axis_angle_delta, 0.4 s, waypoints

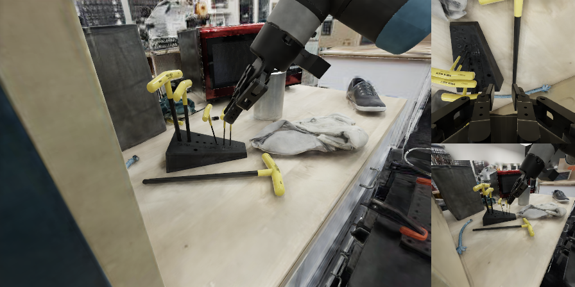R 557 354 145, 42 39 -82, -68 73 0, 26. Camera 295 643 293, 65 -59 -49, -70 -71 -7

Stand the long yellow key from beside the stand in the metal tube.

position: -3.7 0.5 -7.5; rotation: -0.20 0.19 0.96 3.6; gripper: 2.6
